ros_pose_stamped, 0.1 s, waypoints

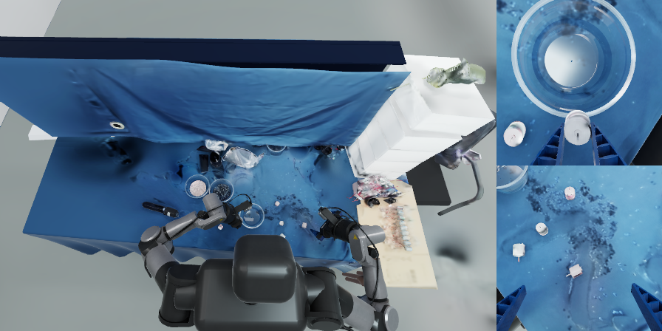R 268 -327 200, 33 37 -87, 74 -68 -1, 101. L 291 59 98, 3 -36 -93, -83 -52 17, 23. Camera 72 7 1363, 38 1 -92, 1 -100 0
right_pose: {position: {x: 0.2676, y: -0.3266, z: 0.1998}, orientation: {x: -0.884, y: -0.388, z: -0.236, w: 0.108}}
right_gripper: {position: 0.1010}
left_pose: {position: {x: 0.2906, y: 0.0592, z: 0.0982}, orientation: {x: 0.867, y: -0.464, z: 0.101, w: 0.152}}
left_gripper: {position: 0.0230}

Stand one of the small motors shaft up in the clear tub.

right_pose: {position: {x: 0.2678, y: -0.3266, z: 0.2000}, orientation: {x: -0.884, y: -0.391, z: -0.233, w: 0.106}}
left_pose: {position: {x: 0.2984, y: 0.0147, z: 0.1034}, orientation: {x: 0.866, y: -0.467, z: 0.121, w: 0.130}}
left_gripper: {position: 0.0121}
